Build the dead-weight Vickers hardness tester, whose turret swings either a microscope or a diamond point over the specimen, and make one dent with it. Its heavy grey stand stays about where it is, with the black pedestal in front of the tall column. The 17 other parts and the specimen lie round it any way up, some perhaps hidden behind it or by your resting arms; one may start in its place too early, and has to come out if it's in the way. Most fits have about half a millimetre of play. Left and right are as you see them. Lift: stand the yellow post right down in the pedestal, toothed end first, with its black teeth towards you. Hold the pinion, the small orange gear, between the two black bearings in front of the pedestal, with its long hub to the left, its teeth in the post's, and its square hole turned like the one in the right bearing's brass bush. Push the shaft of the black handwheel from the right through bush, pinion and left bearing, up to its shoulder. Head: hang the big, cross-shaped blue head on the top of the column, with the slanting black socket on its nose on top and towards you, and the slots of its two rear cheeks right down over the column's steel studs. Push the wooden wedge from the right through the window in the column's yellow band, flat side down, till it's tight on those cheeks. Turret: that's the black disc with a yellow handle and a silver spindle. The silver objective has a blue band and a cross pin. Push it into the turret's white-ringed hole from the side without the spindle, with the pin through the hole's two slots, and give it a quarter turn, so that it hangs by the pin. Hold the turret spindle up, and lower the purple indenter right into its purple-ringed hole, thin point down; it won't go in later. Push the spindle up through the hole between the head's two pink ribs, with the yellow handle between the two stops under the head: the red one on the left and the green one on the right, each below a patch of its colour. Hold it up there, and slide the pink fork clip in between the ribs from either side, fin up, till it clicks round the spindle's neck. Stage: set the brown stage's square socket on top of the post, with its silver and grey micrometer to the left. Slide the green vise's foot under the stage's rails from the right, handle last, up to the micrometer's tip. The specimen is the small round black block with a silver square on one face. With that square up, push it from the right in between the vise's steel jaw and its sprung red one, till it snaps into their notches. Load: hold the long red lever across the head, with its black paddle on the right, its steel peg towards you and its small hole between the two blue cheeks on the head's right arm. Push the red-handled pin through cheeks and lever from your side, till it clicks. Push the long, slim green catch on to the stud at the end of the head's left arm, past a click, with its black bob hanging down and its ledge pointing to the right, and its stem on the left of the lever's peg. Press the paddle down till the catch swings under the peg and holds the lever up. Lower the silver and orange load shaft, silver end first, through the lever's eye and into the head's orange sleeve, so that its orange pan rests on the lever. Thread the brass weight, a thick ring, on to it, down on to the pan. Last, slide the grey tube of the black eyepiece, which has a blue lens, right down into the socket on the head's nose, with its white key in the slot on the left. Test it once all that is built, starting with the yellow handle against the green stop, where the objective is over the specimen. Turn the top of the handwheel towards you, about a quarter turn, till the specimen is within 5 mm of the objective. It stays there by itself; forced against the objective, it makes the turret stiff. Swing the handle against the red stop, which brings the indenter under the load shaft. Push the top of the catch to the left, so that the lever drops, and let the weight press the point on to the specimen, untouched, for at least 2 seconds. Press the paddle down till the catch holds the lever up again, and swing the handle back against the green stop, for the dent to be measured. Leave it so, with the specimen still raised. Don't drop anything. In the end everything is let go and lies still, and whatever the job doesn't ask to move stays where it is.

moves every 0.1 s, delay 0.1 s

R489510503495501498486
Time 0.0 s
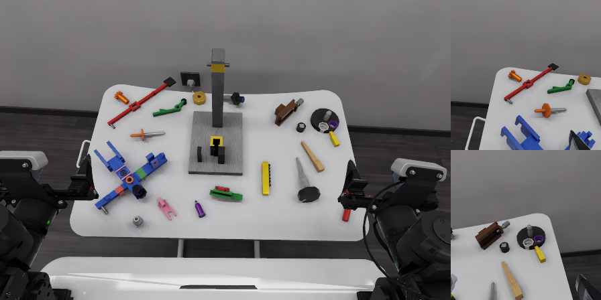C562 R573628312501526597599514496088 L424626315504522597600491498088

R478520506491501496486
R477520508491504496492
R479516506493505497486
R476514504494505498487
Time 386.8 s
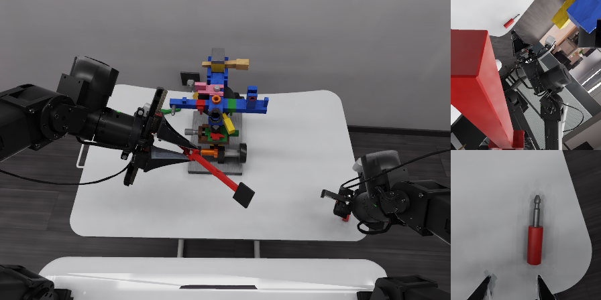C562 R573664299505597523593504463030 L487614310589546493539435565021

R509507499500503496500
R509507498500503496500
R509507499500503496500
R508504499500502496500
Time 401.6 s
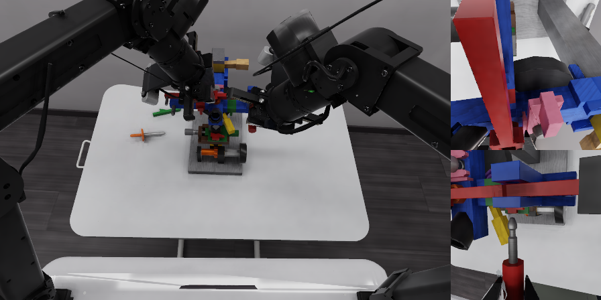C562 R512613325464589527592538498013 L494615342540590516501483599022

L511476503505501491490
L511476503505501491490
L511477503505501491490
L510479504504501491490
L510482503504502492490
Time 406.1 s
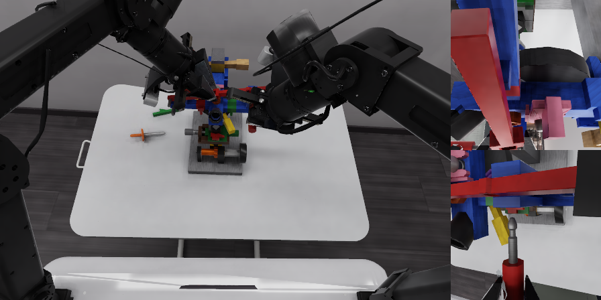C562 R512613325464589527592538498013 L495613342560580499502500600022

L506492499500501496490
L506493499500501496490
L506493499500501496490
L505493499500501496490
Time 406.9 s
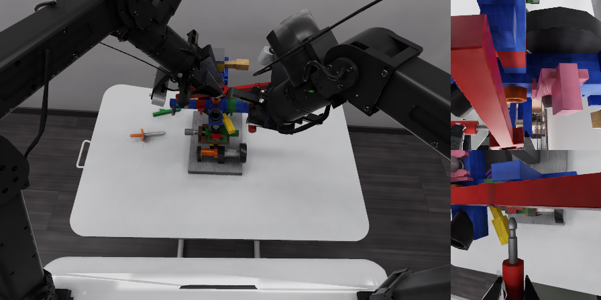C562 R512613325464589527592538498013 L500609340568573495506501600021

L487511507501497508490
L489510505501497507490
L493507503501498505490
L496506502500499503490
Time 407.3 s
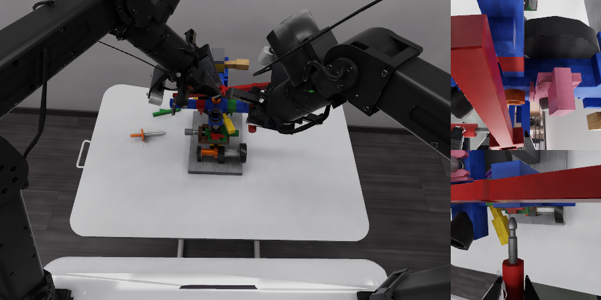C562 R512613325464589527592538498013 L498610341565576497503501600021

L498502502
hold
hold
hold
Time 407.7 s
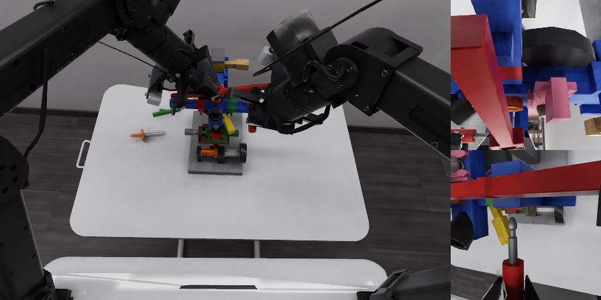C562 R512613325464589527592538498013 L497611342563577498502501600021

hold
hold
hold
L500500499
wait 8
L500499501
L500500501
L500500502
L500500503
L500501503
L499502503
L500504502
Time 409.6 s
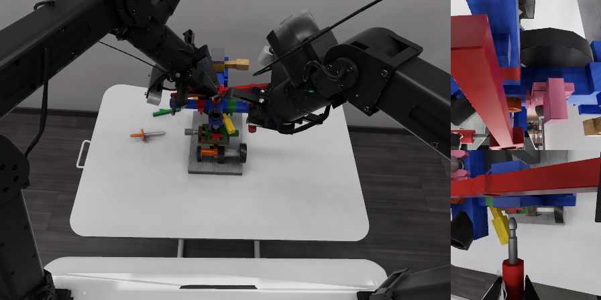C562 R512613325464589527592538498013 L497611342563577498502501600021

L500505502
L501504501
L500504501
L500504501
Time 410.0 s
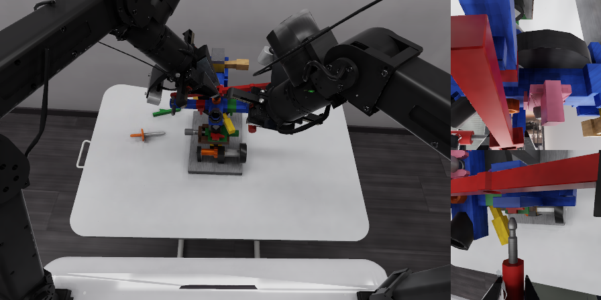C562 R512613325464589527592538498013 L497612342563577498502500600021

L500504501
L500503501
L500502500
L500502500
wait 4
L499502500501500501490
L499502499502500501490
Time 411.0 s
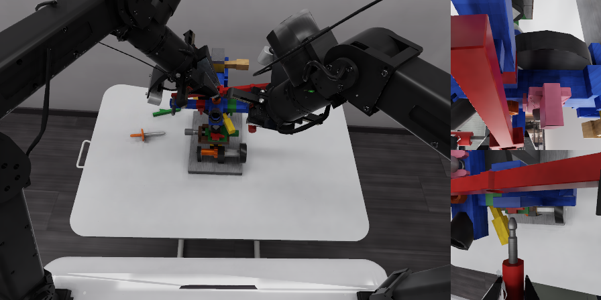C562 R512613325464589528592538498013 L497612342564577498503501600021

L499501499504500501490
L499501499505499501490
L498501499504499501490
L498501499503499501490
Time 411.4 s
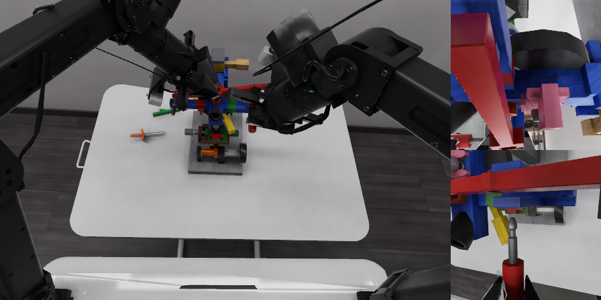C562 R512613325464589528592538498013 L497612343565576501503496600021

L498501498502500501490
L498502498502500502490
L498502498
L498501498
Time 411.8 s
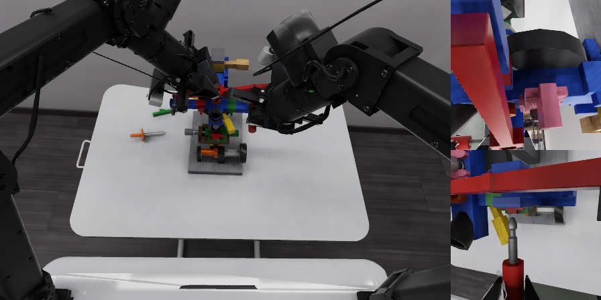C562 R512613325464589528592538498013 L497612343565576503502494600021

L498502498
L498502498
L498502499
L502498500
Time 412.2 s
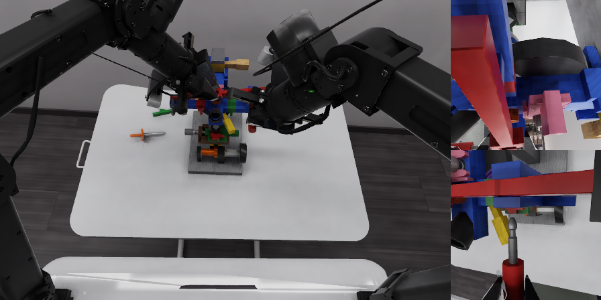C562 R512613325464589528592538498013 L497613342562578504502493600021

L502497500
L502497500
L502497500
L502497499
L502497499
L502498500
L502498500
L502498499
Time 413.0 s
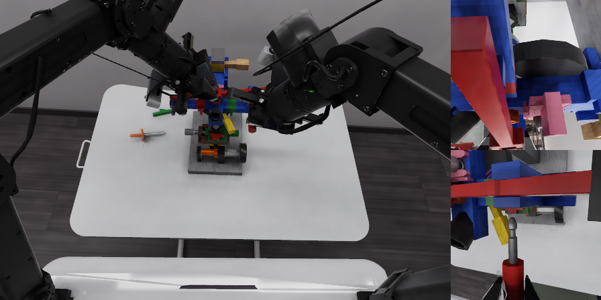C562 R512613325464589528592538498013 L496613342563578504502494600021

L502498500
L502499500501500501490
L502500500501499503490
L500502500501498506490
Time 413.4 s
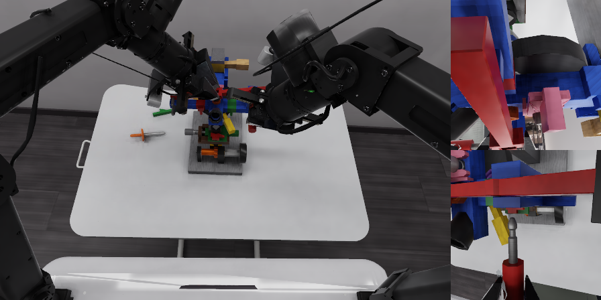C562 R512613325464589528592538498013 L497613342563578504502493600021

L499504500501498508490
L498506500501498508490
L498507500501498508490
L497506500500498506490
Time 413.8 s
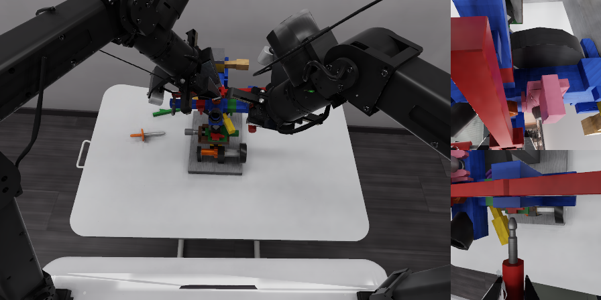C562 R512613325464589528592538498013 L498612342558581506502491600021

L496505500500498505490
L496505501499498504490
L496505501499498503490
L497505501499498503490
